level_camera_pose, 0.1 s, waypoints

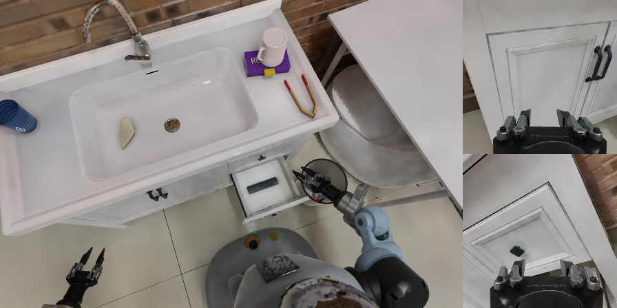R 258 963 238, -64 40 66, 74 54 40, 56. L -468 965 -50, 6 56 83, 100 -1 -6, 42. Camera 1339, 0 95 30, 100 0 0
R564741310436540566574554540056 L383741238506556583600499494042

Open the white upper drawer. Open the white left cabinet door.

R558743310433534566566568532055 L397743249501554584600499499040
